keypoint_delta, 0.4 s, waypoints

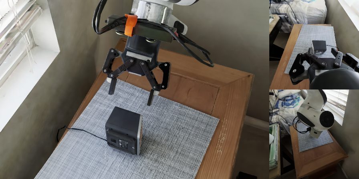R -11 620 438, -24 69 -68, -94 1 35, 87. Camera 748, 0 80 60, 100 0 0

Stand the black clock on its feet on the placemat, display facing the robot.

R504505499490497496493495502
